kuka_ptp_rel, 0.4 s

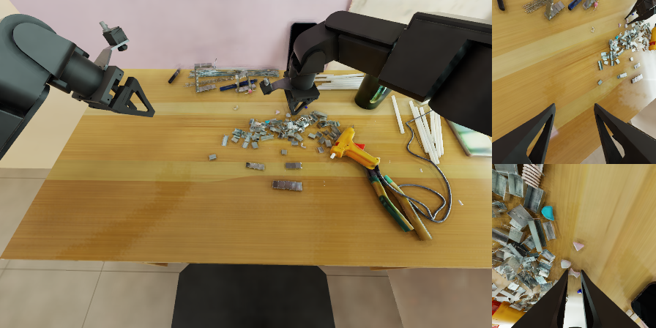R joints -73 17 85 -50 -56 64 66, 649 -110 12, 0 0 -100, 99 17 0, 20. L joints 36 -51 -29 111 77 16 -88, 522 248 132, 20 -41 -89, -43 -85 29, 60. Torso joints 120. Base. Camera 220 26 431, 50 0 -86, 0 -100 0

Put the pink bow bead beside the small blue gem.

R: PTP_REL {A1 0.23, A2 0.07, A3 0.00, A4 0.03, A5 -0.11, A6 -0.29, A7 0.15}
R: GRIP(12.1)
